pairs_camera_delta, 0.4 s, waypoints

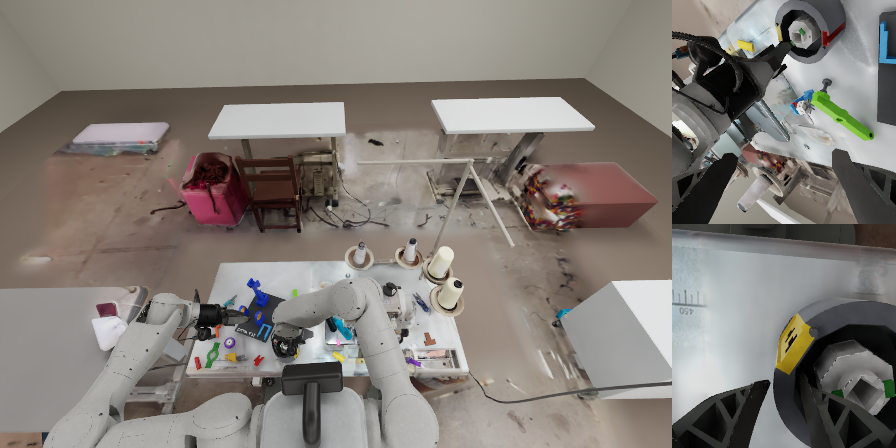R -158 484 1120, 1 65 76, -100 5 -3, 26. L -323 332 990, 78 24 58, -61 4 79, 69. Camera 1216, -2 -66 -75

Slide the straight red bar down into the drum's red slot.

R: position x=+0 y=-10 z=-11 rotation rx=-0.2 ry=+0.3 rz=-0.2 grip=+1 | L: position x=-20 y=+21 z=+9 rotation rx=-2.2 ry=-6.7 rz=-1.8 grip=-8
